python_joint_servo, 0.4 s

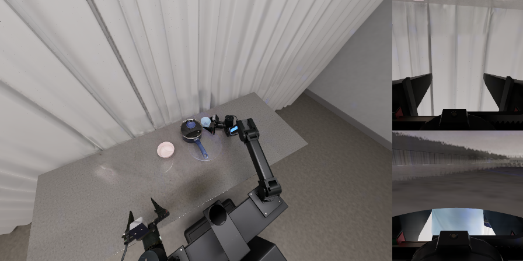R joints -20 172 103 58 -68 -11, 577 -287 48, 66 75 -8, -75 66 -1, 70. L joints 0 5 1 -3 -1 -1, 246 251 281, 99 0 -15, -1 100 -3, 85. Camera 127 69 884, 44 -27 -85, -52 -85 0
right.servo_j([-0.345, 3.002, 1.806, 1.012, -1.183, -0.190])
right.gripper.move(0.070)
left.servo_j([-0.005, 0.085, 0.014, -0.054, -0.012, -0.024])
left.gripper.move(0.085)

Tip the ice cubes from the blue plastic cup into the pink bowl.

right.servo_j([-0.345, 3.005, 1.814, 1.006, -1.180, -0.187])
right.gripper.move(0.061)
